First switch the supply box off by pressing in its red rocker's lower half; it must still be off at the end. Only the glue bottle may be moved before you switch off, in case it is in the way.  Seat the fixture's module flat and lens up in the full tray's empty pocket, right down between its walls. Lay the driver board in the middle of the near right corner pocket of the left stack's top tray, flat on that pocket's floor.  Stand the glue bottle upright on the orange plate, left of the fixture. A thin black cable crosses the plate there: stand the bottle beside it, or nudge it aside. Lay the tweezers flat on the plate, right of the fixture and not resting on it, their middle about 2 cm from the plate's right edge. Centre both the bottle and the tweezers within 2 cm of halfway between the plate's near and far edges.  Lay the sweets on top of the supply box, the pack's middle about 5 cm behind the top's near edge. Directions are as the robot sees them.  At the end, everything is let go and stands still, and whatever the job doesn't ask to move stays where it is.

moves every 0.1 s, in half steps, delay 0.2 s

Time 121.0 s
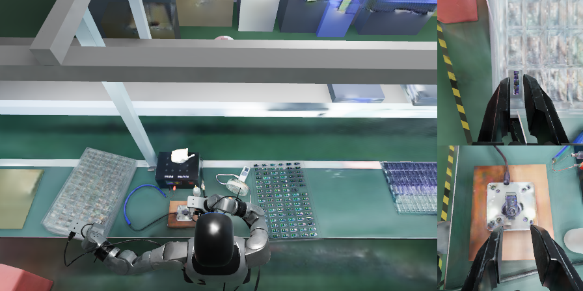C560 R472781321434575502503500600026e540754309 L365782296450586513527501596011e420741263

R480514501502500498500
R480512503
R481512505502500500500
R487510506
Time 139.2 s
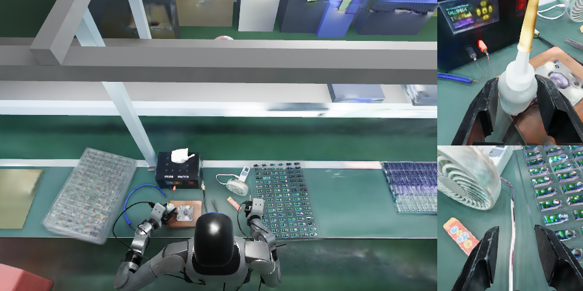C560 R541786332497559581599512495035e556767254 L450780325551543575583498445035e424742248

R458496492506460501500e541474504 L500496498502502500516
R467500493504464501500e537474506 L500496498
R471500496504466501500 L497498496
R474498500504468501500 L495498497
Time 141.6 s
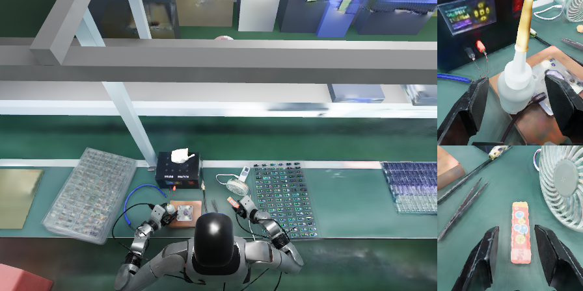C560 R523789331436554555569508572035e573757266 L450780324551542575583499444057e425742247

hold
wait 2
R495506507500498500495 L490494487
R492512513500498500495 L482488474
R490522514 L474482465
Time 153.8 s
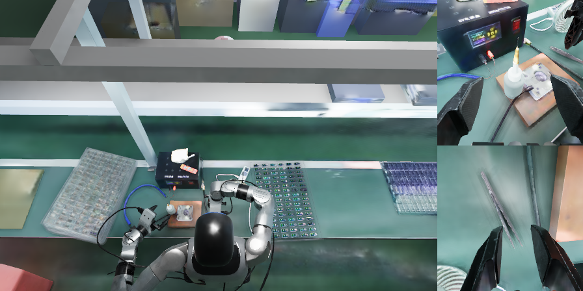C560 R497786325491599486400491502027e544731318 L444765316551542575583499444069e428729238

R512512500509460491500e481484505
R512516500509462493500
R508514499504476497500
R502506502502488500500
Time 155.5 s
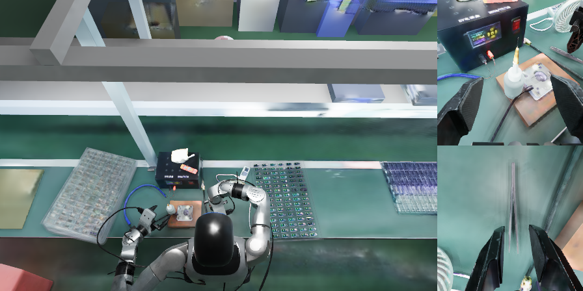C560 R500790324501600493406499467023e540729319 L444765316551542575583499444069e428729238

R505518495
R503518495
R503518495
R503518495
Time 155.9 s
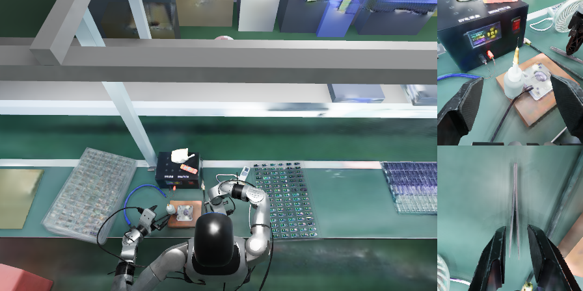C560 R500793324501600493406499466020e540731319 L444765316551542575583499444069e428729238

R504512497500500498495
R502506498500500498495
R502504500500500498491
R504504499500500498492
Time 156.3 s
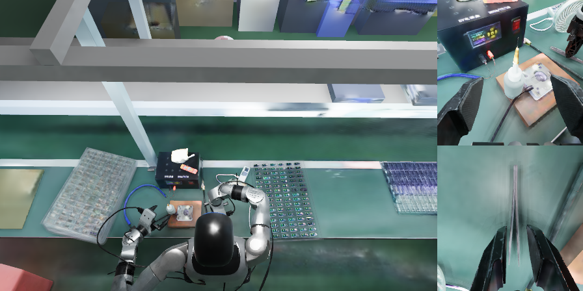C560 R500795324501600493406499466017e540732318 L444765316551542575583499444069e428729238

R504502499500500500494
R504502497500500500495
R502502498500500500495
hold
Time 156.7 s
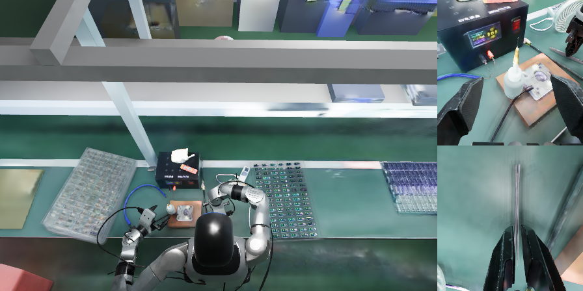C560 R500795324502600493406499466005e540732319 L444765316551542575583499444069e428729238

hold
hold
R502502498498500498505
hold
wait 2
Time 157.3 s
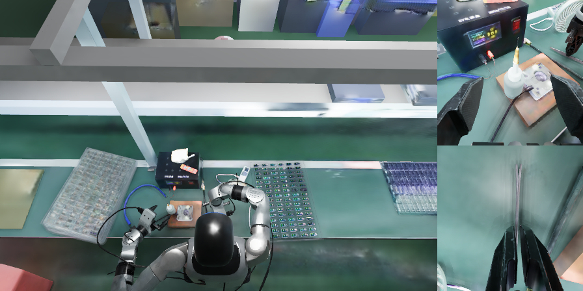C560 R501795324502600493406499466004e540732318 L444765316551542575583499444069e428729238

hold
R498480498498502498500
R494460499498504498500
R469452495490514498500
R446456492485524496500
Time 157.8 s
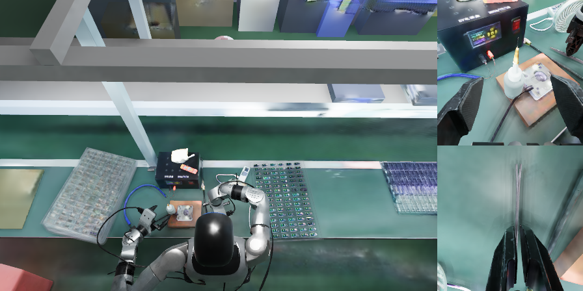C560 R501794324503600493406500466004e539732319 L444765316551542575583499444069e428729238

R434462490490536498500
R438462491498542498500
R442468491504538501500
R441474487507528505500e465468499
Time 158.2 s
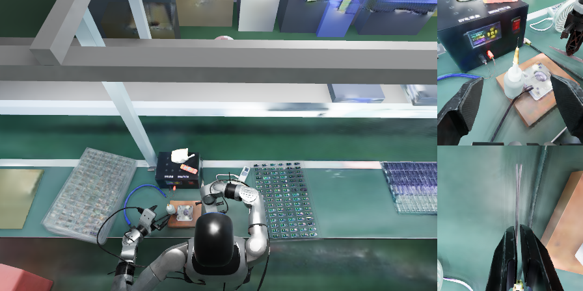C560 R493788322505599487403502478004e533729319 L444765316551542575583499444069e428729238

R452482489507518505500e469470499
R464488491505514503500
R470496490503512504500
R471494494503510504500
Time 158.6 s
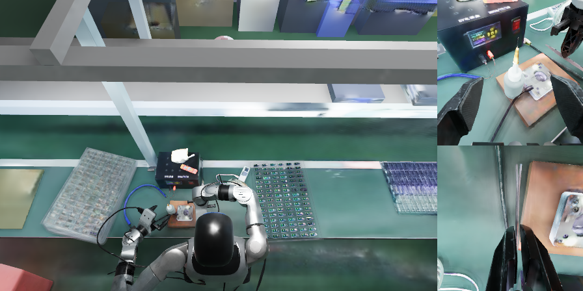C560 R484785320503599491400502492004e527725319 L444765316551542575583499444069e428729238

R471498496503508504500
R471500498503508506500
R478496503503508506500
R484500504503506504500e488490498
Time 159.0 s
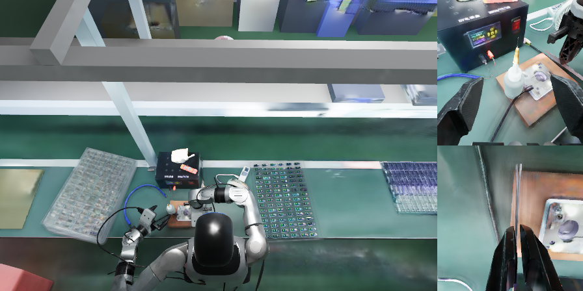C560 R480785318502600491400502495004e524725318 L444765316551542575583499444069e428729238

R486504504502506502500e487490496
R488506502
R492508503
R493508505
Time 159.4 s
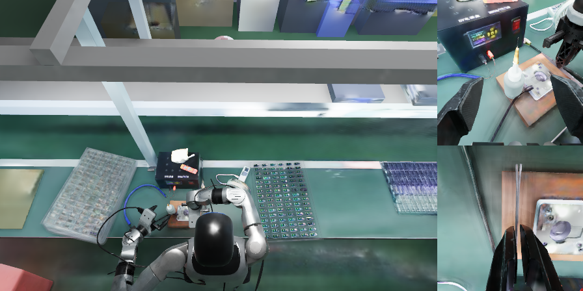C560 R478787317501600492400501498004e522725317 L444765316551542575583499444069e428729238

R495510505
R495508507
R497502507502502502514
R497498505502502502514
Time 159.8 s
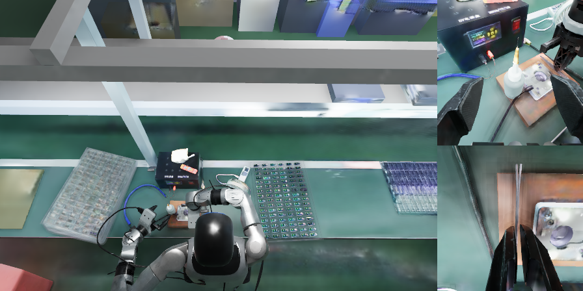C560 R477789317501600492400501499004e521726317 L444765316551542575583499444069e428729238

R499496504502502502510
R497496507
R497496507
R497496505
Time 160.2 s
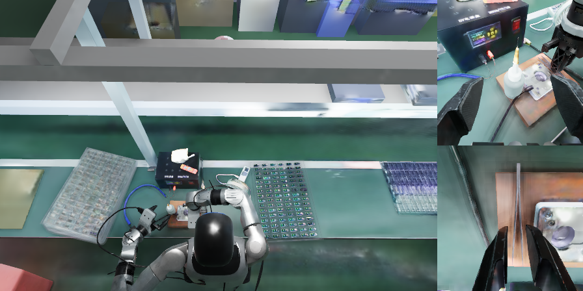C560 R477789317501600492400501500016e520727317 L444765316551542575583499444069e428729238

R496496503
R498496502
R498496502
hold
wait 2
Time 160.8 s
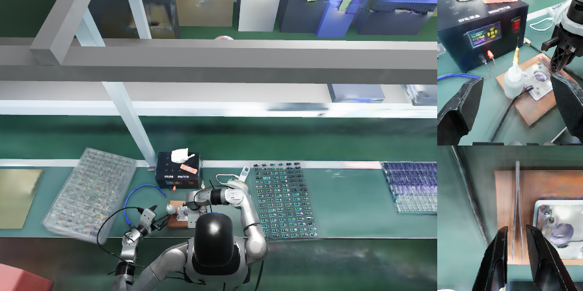C560 R477789318500600492400500501017e521726317 L444765316551542575583499444069e428729238

hold
R500484500
R500466500
R510442497498500500540
R521428493496500501540
R533416489496500501540
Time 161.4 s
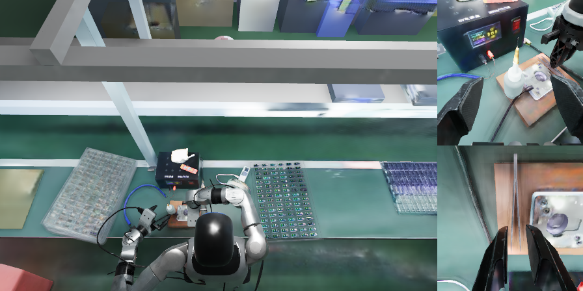C560 R477785319500600495400500501023e522724317 L444765316551542575583499444069e428729238

R536412486494498501522
R524444484494498499510
R510476484494498499500
R500498488
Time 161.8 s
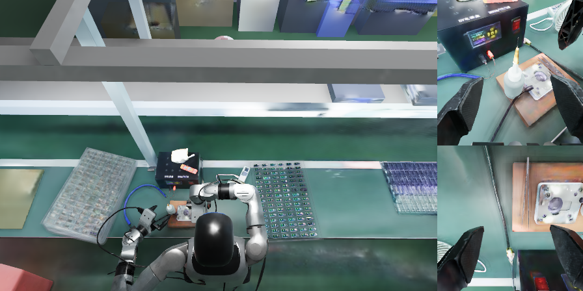C560 R483771320499600495400499501069e528715318 L444765316551542575583499444069e428729238

R499498494
R499498496
R499498496
hold
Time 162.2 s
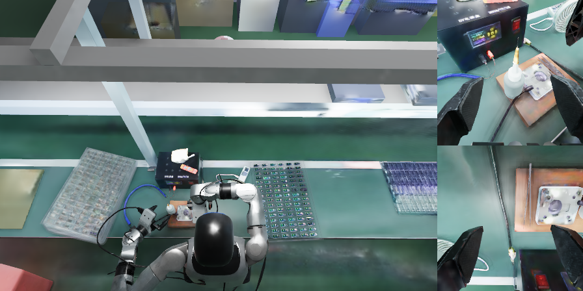C560 R483769319500600494400500500070e529714318 L444765316551542575583499444069e428729238

hold
hold
hold
hold
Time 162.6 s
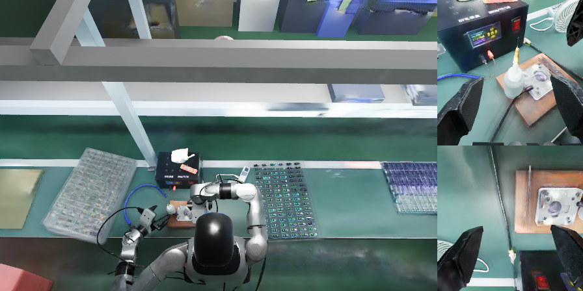C560 R483769318500600493400500500070e529714318 L444765316551542575583499444069e428729238

hold
hold
hold
hold
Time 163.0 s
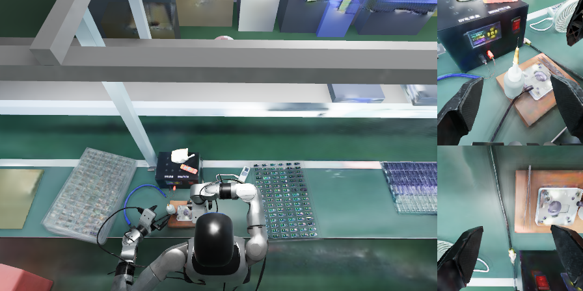C560 R483769318500600493400500500070e529714318 L444765316551542575583499444069e428729238

hold
hold
hold
hold
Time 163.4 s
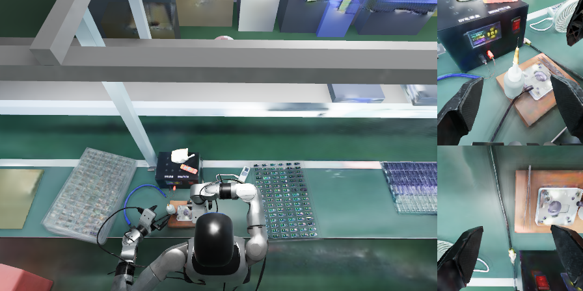C560 R483769318500600493400500500070e529714318 L444765316551542575583499444069e428729238

hold
hold
hold
hold
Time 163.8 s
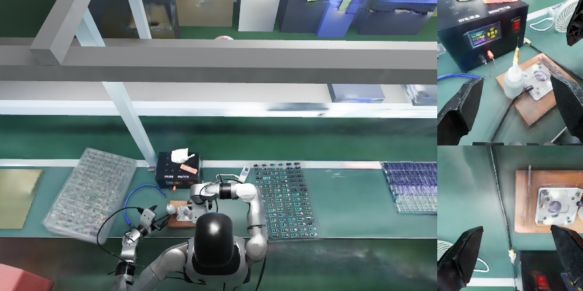C560 R483769318500600493400500500070e529714318 L444765316551542575583499444069e428729238

done
